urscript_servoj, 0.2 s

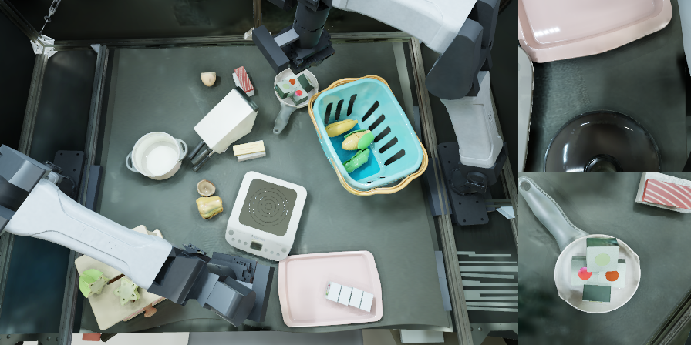R joints -38 132 129 -83 -1 -66, 283 -124 137, 3 7 -100, 85 52 6, 46. L joints -26 121 87 -35 -6 -15, -206 84 31, -8 -35 -93, -97 23 0, 50. Camera -184 0 768, 28 1 -96, -2 -100 -1
servoj([-0.6588, 2.3111, 2.2559, -1.4422, -0.0094, -1.1461]) # right
rq_move(96) # right
servoj([-0.4548, 2.1154, 1.5143, -0.6104, -0.1026, -0.2565]) # left
rq_move(82) # left

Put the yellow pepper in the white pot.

rq_move(93) # right
servoj([-0.4414, 2.0628, 1.5895, -0.7312, -0.0678, -0.1495]) # left
rq_move(84) # left
